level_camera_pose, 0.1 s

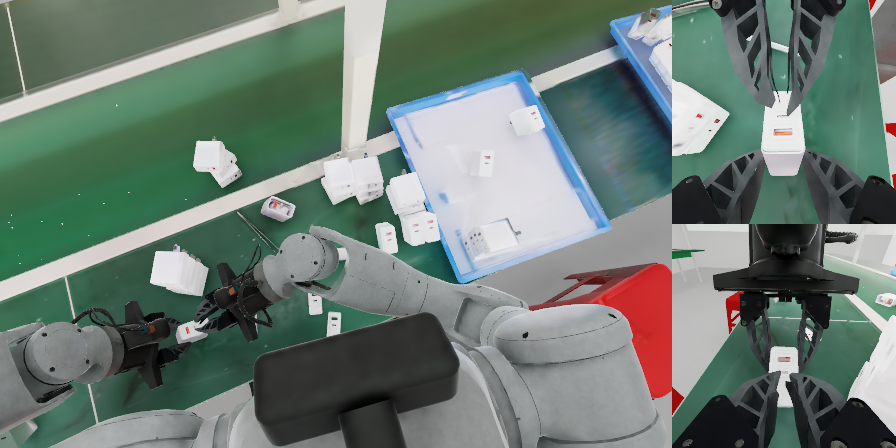R -247 753 50, -83 40 -40, -43 0 90, 11. L -292 777 27, 36 92 17, 42 0 -91, 28. Camera 823, 0 95 31, 100 0 0
R438688262417540460457500590011 L427694257536592517542500409028

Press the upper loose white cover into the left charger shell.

R437690262417540460457500590011 L427694257536592517542500409015
